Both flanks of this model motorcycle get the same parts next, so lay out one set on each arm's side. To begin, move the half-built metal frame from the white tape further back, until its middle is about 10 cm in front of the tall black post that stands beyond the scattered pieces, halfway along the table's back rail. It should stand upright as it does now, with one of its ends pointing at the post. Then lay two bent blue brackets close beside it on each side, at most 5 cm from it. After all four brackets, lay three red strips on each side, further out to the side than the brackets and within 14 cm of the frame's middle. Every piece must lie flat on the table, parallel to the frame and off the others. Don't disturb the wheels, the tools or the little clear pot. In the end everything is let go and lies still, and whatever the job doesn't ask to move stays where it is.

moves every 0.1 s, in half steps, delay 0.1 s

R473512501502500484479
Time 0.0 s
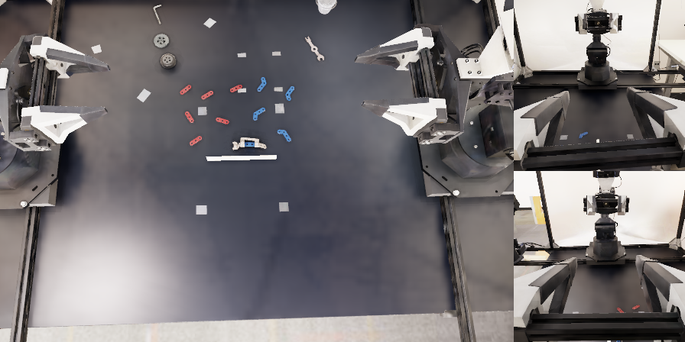C575 R530610309400493499499501600059 L453616307600496507506491401058

R448522503502502468479
R431524502504502460489
R428526502503502459500
R431528505504502460500
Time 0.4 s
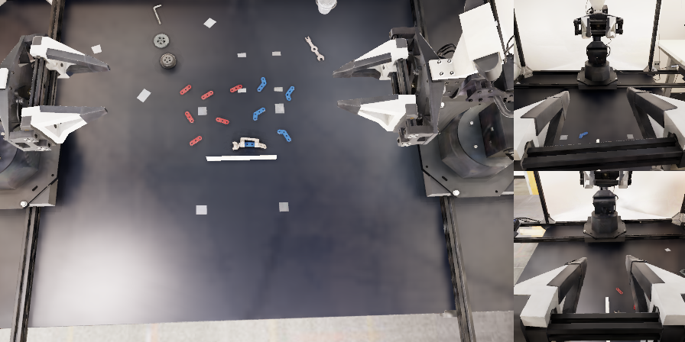C575 R521618309401517499499499600039 L453616307600496507506491401058

R431530505504502460500
R435532507505502459500
R436536508505502459500
R440536510504502460500
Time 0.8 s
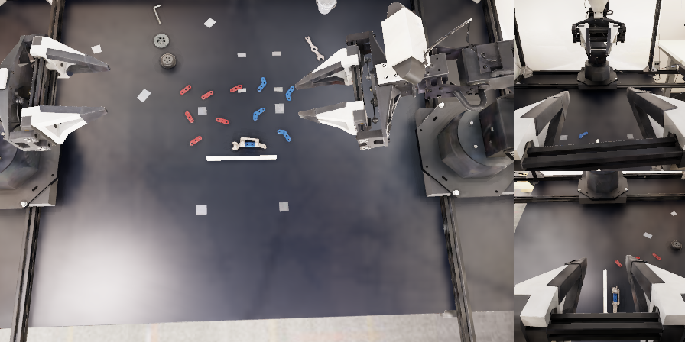C575 R508630309412547500499497600039 L453616307600496507506491401058

R445538511502504462500
R449540513502504462500
R450540511504502463500
R454542513504502463500
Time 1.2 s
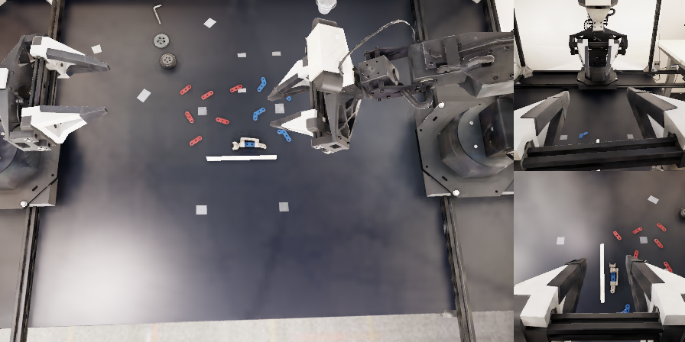C575 R501643310428569502499495600039 L453616307600496507506490401058

R457544513505502462500
R460544513504502460500
R463544513502502462500
R470548515504502463500
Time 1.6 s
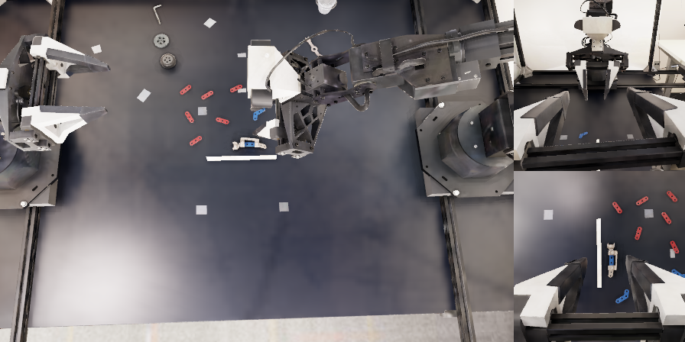C575 R496655311447585504498494600039 L453616307600496507506490401058

R473546515504502463500
R477546514504502463500
R478546515504502463500
R484520512503502480500
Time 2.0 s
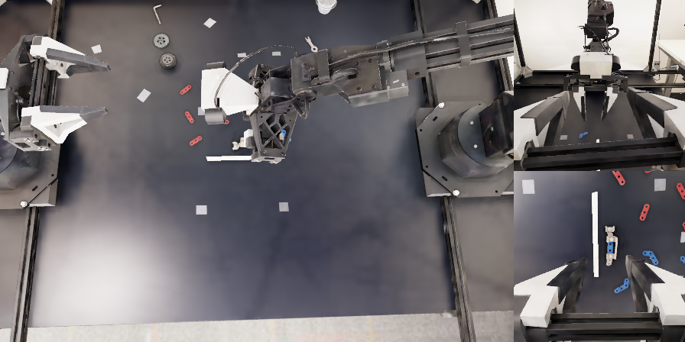C575 R494670312474596506497493600039 L453616307600496507506490401058

R487514512503502483500
R487512512502502482500
R488516511503502480500
R488498511502502490500
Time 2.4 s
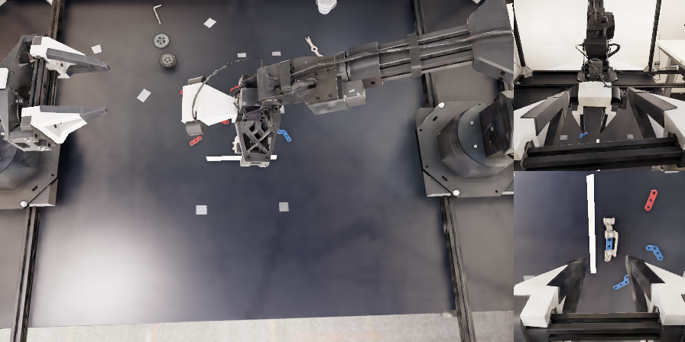C575 R494677313488599507496493600039 L453616307600496507506490401058

R488494511502500493500
R490492510500502494500
R491492511500502494500
R490490510502500496500
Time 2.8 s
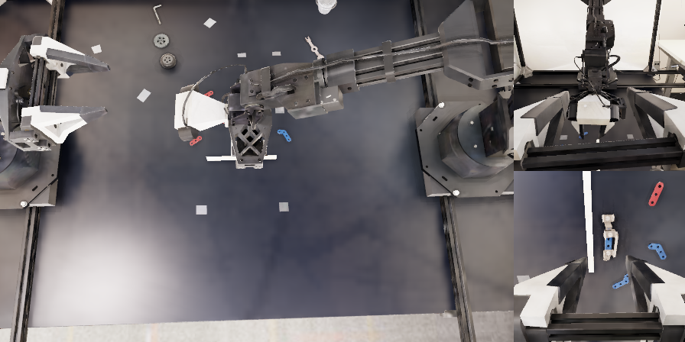C575 R495681314496600507496493600039 L453616307600496507506490401058

R490488510503500497500
R488486508503500497500
R490488507501500499500
R490484507500500500500
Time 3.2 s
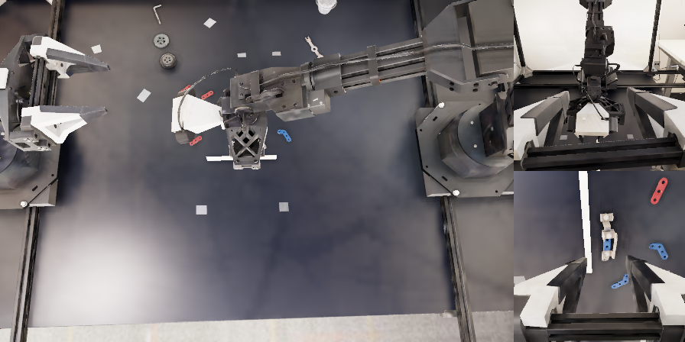C575 R495685314503600508495492600039 L453616307600496507506490401058

R489478505
R487472507
R487470507501500507500
R487470507501500507500
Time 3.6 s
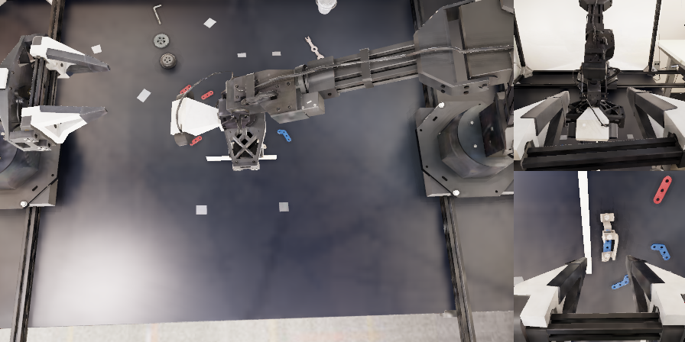C575 R495685314504600508495492600039 L453616307600496507506490401058

R487470507501500507500
R490474507501500507500
R493478504
R496482504
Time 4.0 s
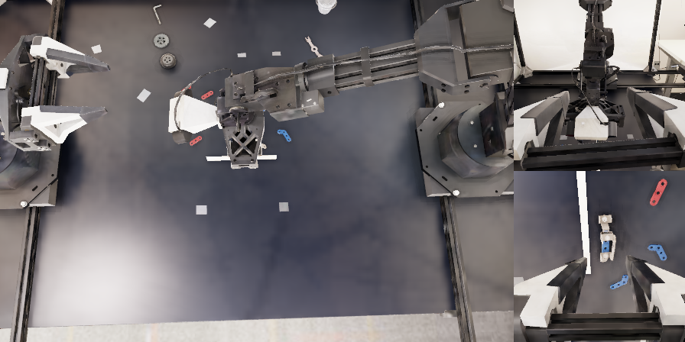C575 R494683315503600508495492600039 L453616307600496507506490401058

R497488500
R499494501
hold
hold
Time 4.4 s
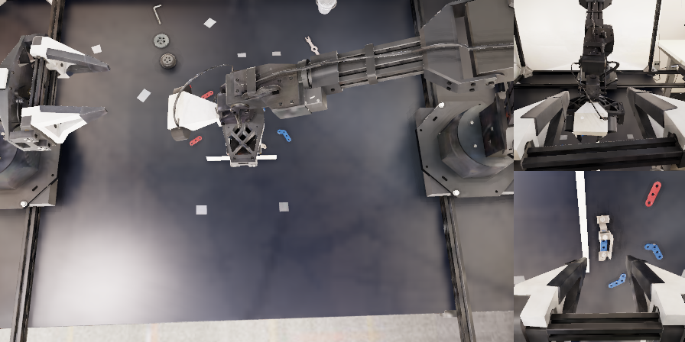C575 R494682315501600509495492600039 L453616307600496507506490401058

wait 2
R500510500
R501520499
R503532500
R507544499
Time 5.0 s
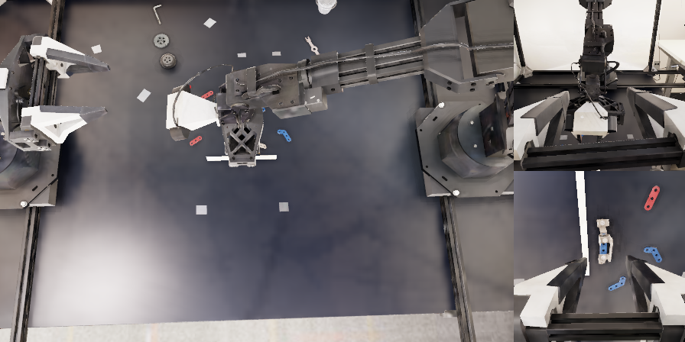C575 R492682315499600509495491600039 L453616307600496507506490401058

R511554500
R513560499499500493500
R514562500499500493500
R514558500499502493500
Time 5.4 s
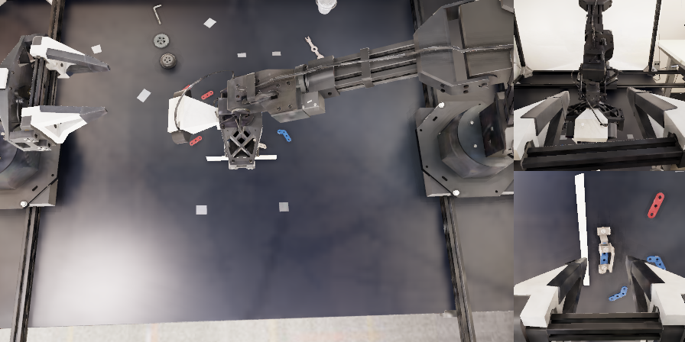C575 R492688315498600508495492600038 L453616307600496507506490401058

R516548502499502493500
R514544500499502493500
R516542499500500492500
R516542499500500492500
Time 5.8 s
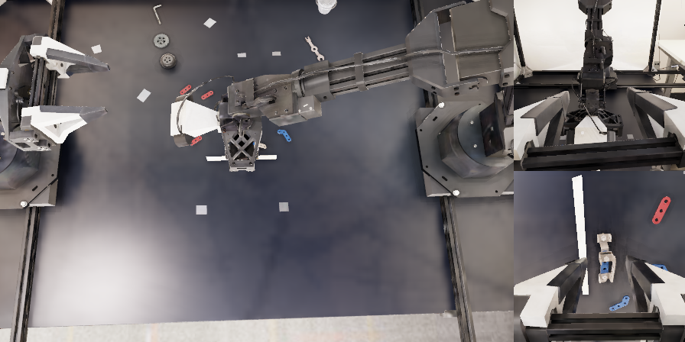C575 R492692315498600508495492600038 L453616307600496507506490401058

R516542499499502493500
R516536499499500493500
R517536500499500493500
R516538499502500493500
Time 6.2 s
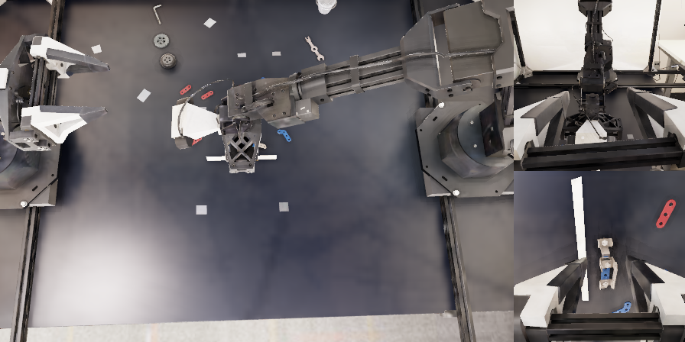C575 R492694315498600508495492600038 L453616307600496507506490401058

R516534499502502493500
R518528499499502493500
R518526496499502493500
R517524498499502493500
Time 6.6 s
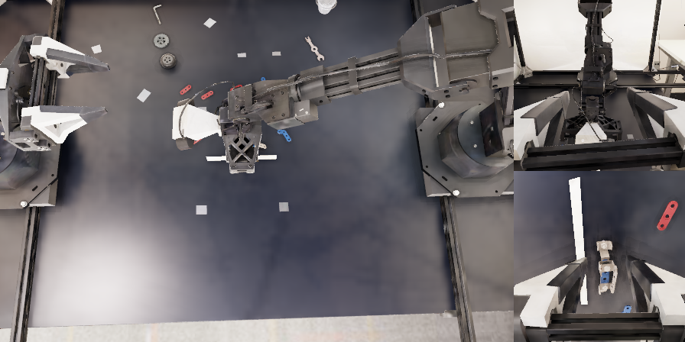C575 R492695315498600508495491600038 L453616307600496507506490401058

R516522499499502493500
R514524498499500493500
R513518499500500494500
R510512499
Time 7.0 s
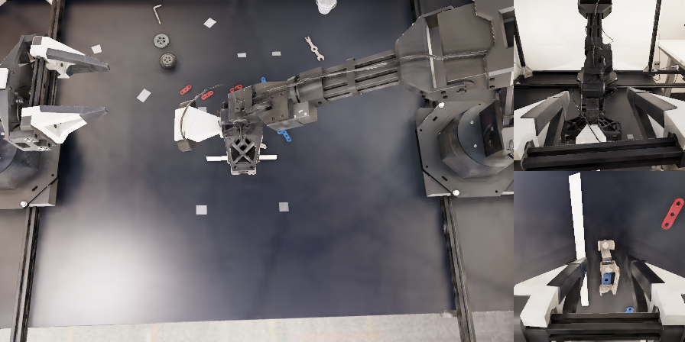C575 R494698315500600508495492600038 L453616307600496507506490401058

R503504500
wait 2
R501506499
R501508499
R501508499
R501510501
R500508500
R503508500
R503508500
R503508500
R503508500
R501508501
R503508500
R501508499
R501508501
R503508500
R503502500500500500470
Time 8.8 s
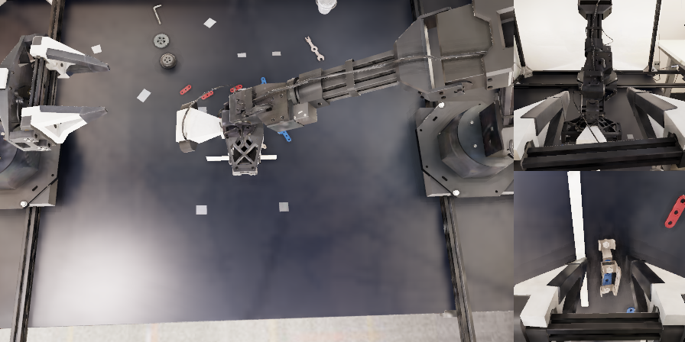C575 R494698315500600508495492600033 L453616307600496507506490401058

R501494501500500500470
R501494499500502497483 L511510506514498509469
R502496496499500499494 L521520513528496518469
R499486496500500500494 L528526518536496524481
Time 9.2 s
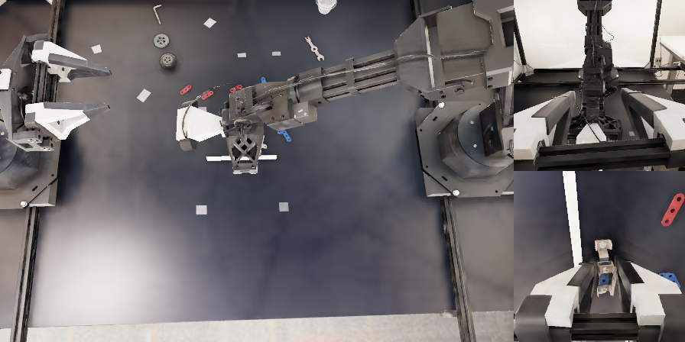C575 R494698316501600508496492600016 L454619308600501508508497400030

R497478497500500500494 L529522519538496525500
R496466504500492500490 L528522521539498527500
R490456510500484503490 L526522519538498525500
R484452529498472507490 L525524520538500525500
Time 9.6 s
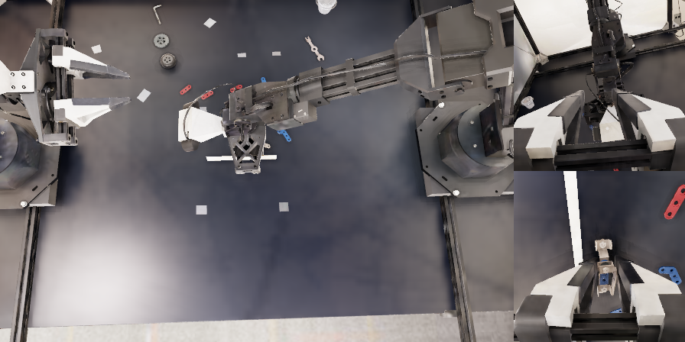C575 R496697316505600508491492599016 L459625312598516511507522403028

R482454548500464508490 L525522520536502524500
R481462565500460508490 L523522522535502525500
R481466573500460508490 L522522523535504525500
R481470582500460508490 L519524523535506525500
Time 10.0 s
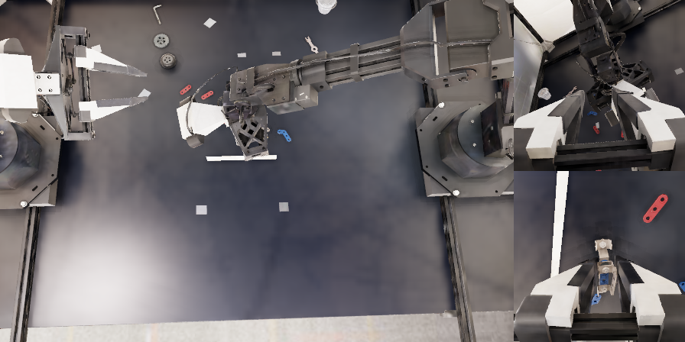C575 R496694327502600508463493593016 L463633317594531514498546411028

R482472586500460508490 L516524523533508526500
R483474560501476507490 L512510516521504516500
R483478560501476507490 L511510514518506516500
R481480565501466507490 L512512519524508519500
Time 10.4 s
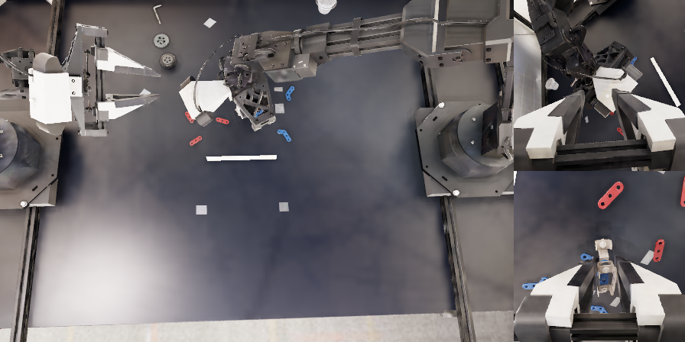C575 R495692337499600508449493585016 L464638319590541516488558419028

R484484553500474506490 L509510516517506515500
R488490563500476503490 L509510516515506513500
R485490572500470503490 L511514520519508518500
R487490553500476503490 L508508514515506513500
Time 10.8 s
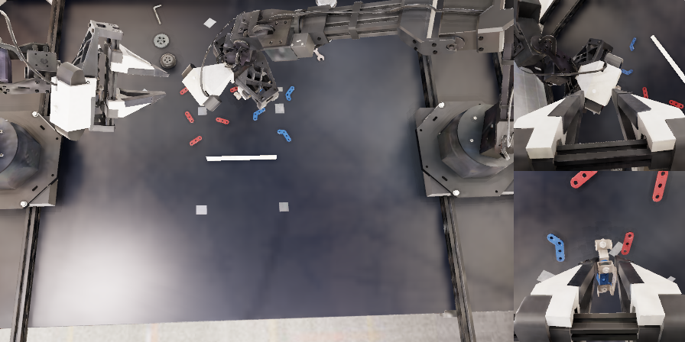C575 R494692347496600507432492573016 L465643323585550517476566429028

R491492563500476503490 L508508514514508515500
R487490570501468504490 L509514519521512519500
R489490555501476504490 L507508516514508515500
R490490565501476504490 L505510517514508515500
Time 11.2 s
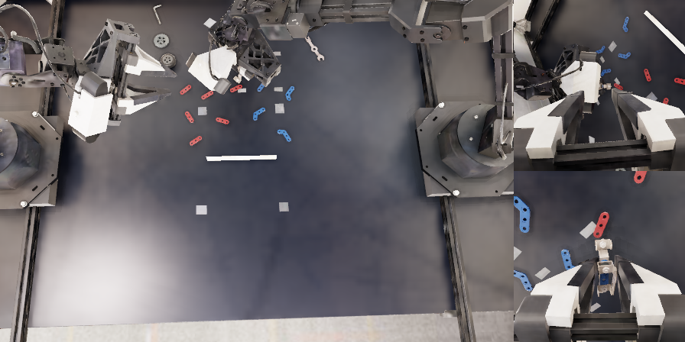C575 R494692359494600507420492560016 L466648326579559517462569439028

R487490570500466503490 L508514520518512519500
R489490552500476503490 L507508516514508515500
R491488558500476503490 L505512517515510516500
R490490562500466503490 L505516517518516519500
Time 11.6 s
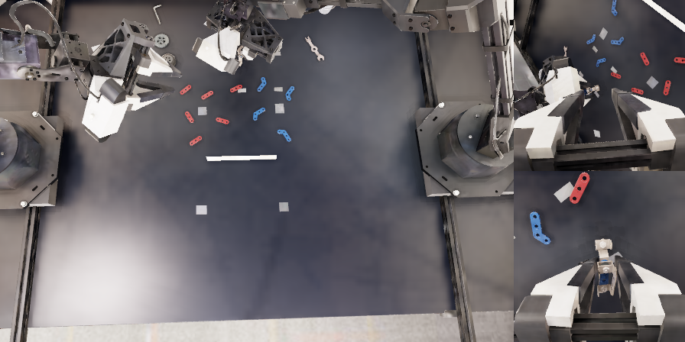C575 R494692369493600505411492544016 L466652330572567518448570450028

R488492563500460503490 L504522524521520525500
R491490566500460503490 L502524526519518526500
R491494558501460504490 L501524524516520526500
R492494549501460504490 L501522524518522525500
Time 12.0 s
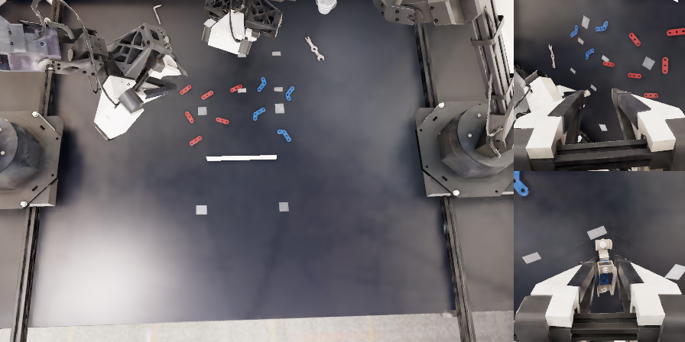C575 R493693379492600503403492522016 L466658334563576517432565465028

R491500531501458504490 L499524523515522524500
R490504518500458503490 L499524523515522524500
R491504511500470503490 L498522521512524524500
R493502507500482503490 L495524524511524526500
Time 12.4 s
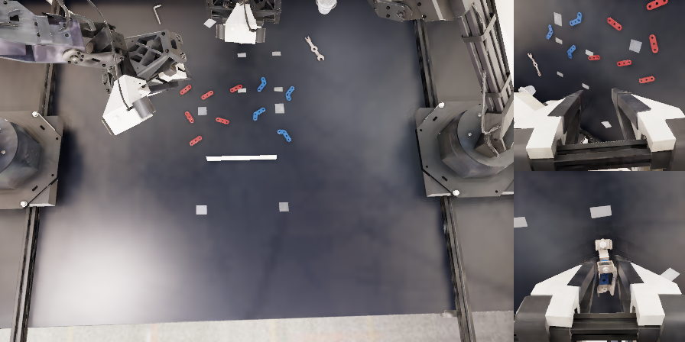C575 R493696383492600501400492498016 L465664338552584516418554482028

R493496504501492504490 L494524522509526524500
R493490507 L494522522509526524500
R496488507 L492522521506526524500
R497490503 L490522521506526524500
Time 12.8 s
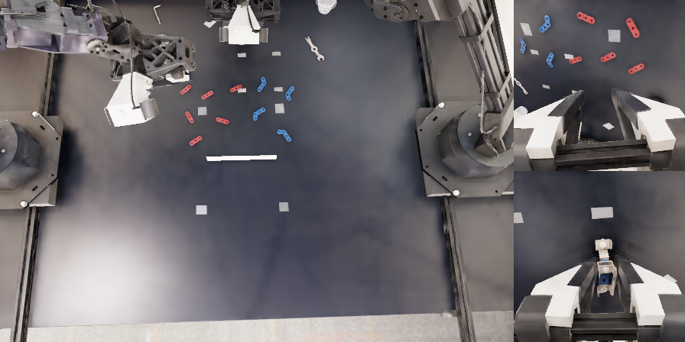C575 R493697383491600501401491495016 L463671343539591513408539501028

R497490506 L490522521505528523500
R497490503 L488520519505530523500
R498490504 L487520521502530523500
R498492504 L485520519501530524500
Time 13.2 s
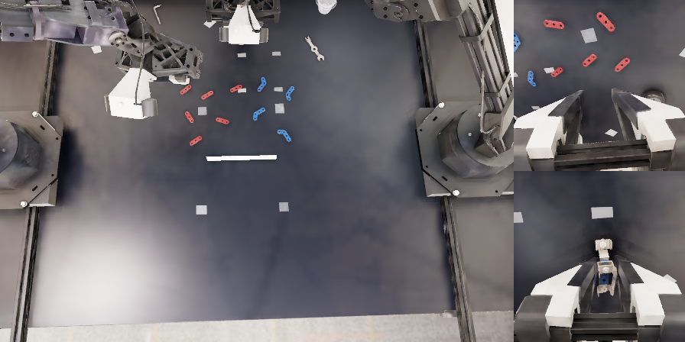C575 R493697383490600501401491495016 L461677347524597508405522522028

R497490503 L485520519499528523500
R497492503 L484518518498528521500
R496492501 L491506511498520513500
R497492500 L490504512498518510500
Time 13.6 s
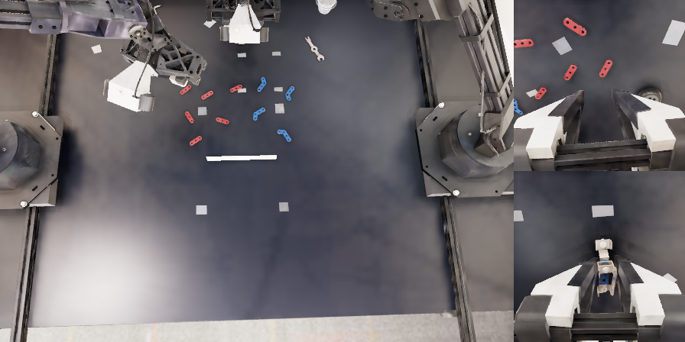C575 R493697383490600501401490495016 L458682350514599504407511535028

R499494501 L490504510498518510500
R497492500 L490504510497518511500
R499494501 L493496507498512507500
R499494501 L494494505497510506500
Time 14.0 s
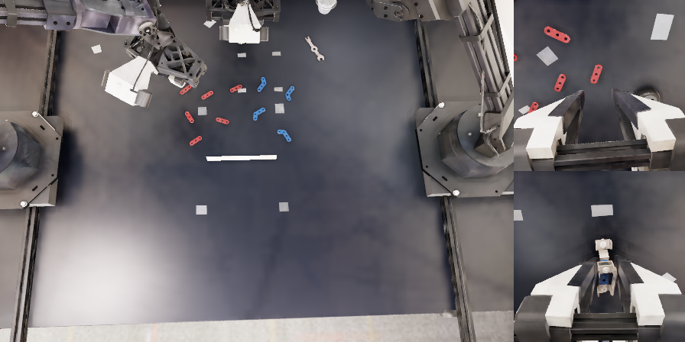C575 R493696383490600501401490495016 L457685352507600501411506545028

L494494505498512504500
L493496507497512506500
L493496507497512506500
L493496507497512506500
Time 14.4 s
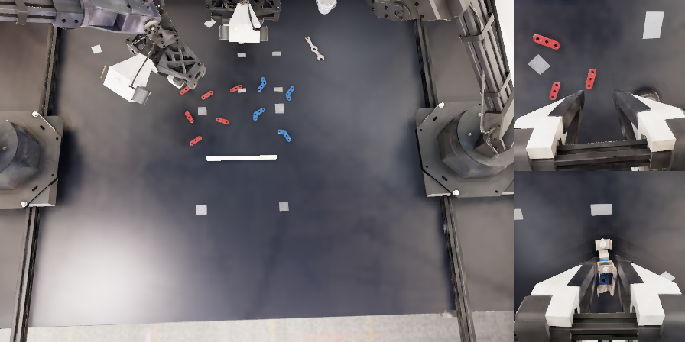C575 R492696383490599501401490495016 L456687353502600498414503551028

L496492504498508504500
L499488501
L501484501
L501484499
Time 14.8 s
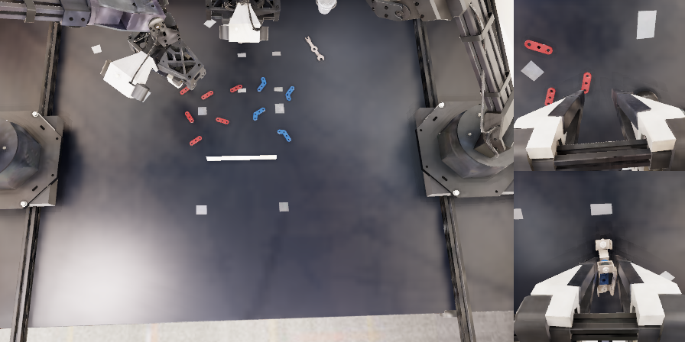C575 R492696383490599501401490495016 L455688353499600497416501554028

L500484500
L501484501
L503484503
L501490501
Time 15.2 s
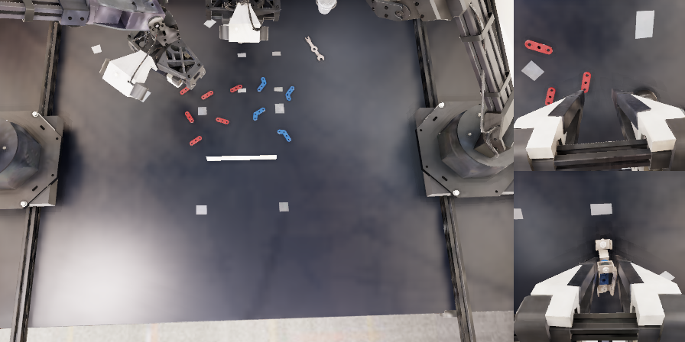C575 R492696383490599501401490495016 L455687353500600497416501554028

L501494499
hold
hold
hold
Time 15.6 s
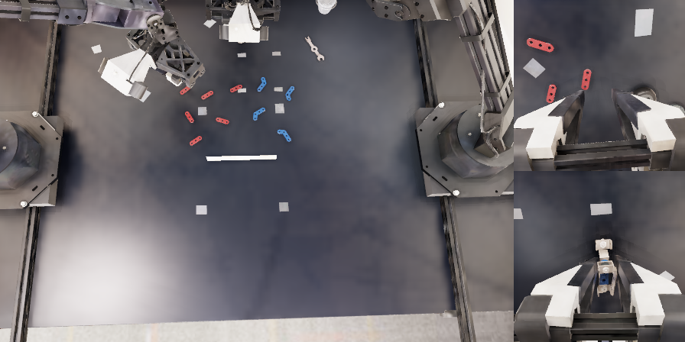C575 R492695384490599501401490495016 L455686353500600497416502554028

hold
R501504499499500490490
R504510499498500480490
R507522493498500480490
R507534487498500486490
R503530486497500491490
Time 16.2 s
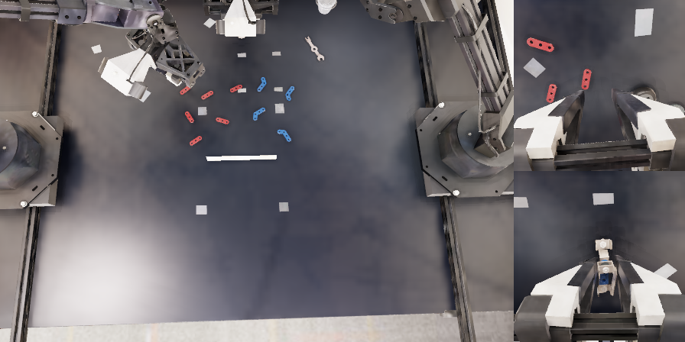C575 R493694385496600502400496495016 L455686353500600497416502554028

R500526486497500494490
R502524487497500494514
R502524487
R502526487
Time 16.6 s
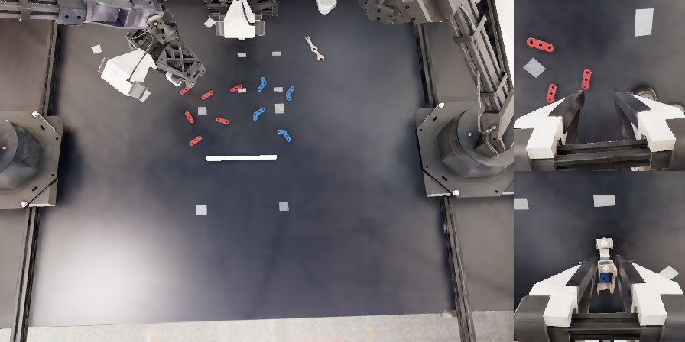C575 R493695385497600501400497495027 L455686353500600497416502554028

R502524487497498494492
R502518490499498496491
R500510494499500499494
R500508497
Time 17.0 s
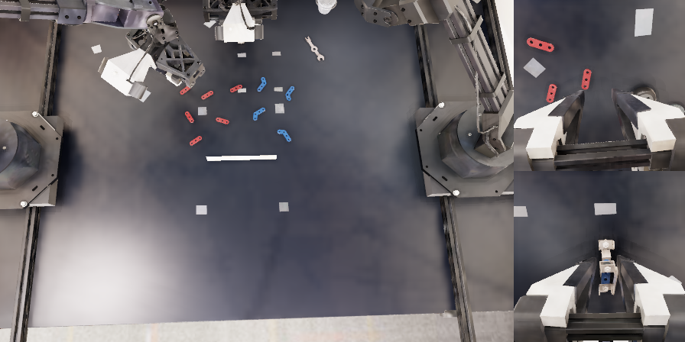C575 R493697383499600501400499495020 L455686353500600497416502554028

hold
hold
R499498501500500500509
R500498503500500500509
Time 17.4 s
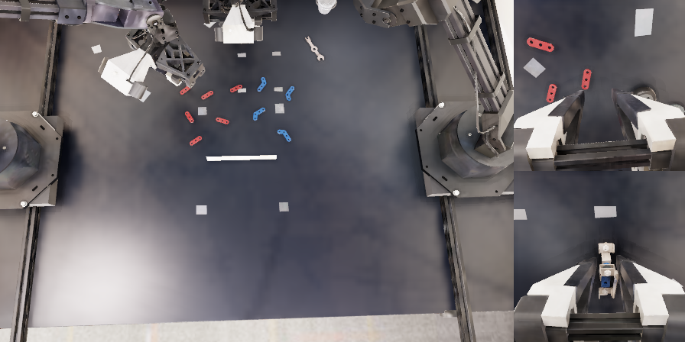C575 R493697383499600500400499495022 L455686353500600497416502554028

R501498501500500500505
hold
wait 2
R501494501500500500510
R500488500500500500510
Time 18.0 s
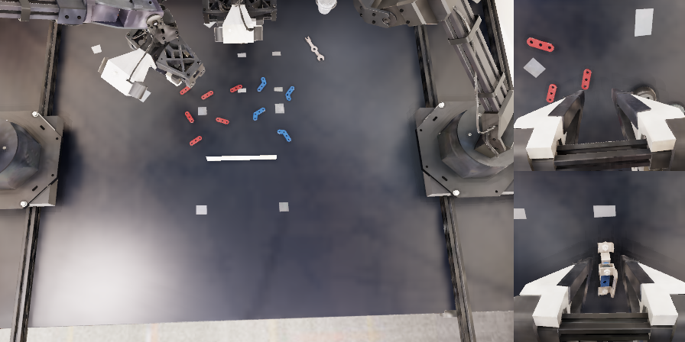C575 R493697383499600500400499495034 L455686353500600497416502554028

R501472501500500500506
R500454503
R496440501501500507500
R494430503502500514500
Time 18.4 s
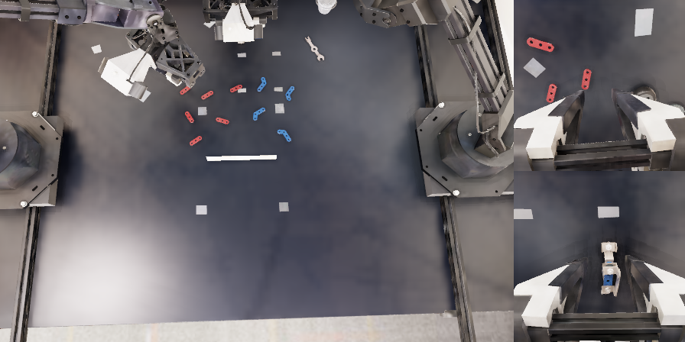C575 R494694383500600499400500495037 L455686353500600497416502554028

R494426505504500518500 L513500502
R498432504502500517500 L525498501
R532450505503500511500 L544502500
R565462507503500506500 L557510496
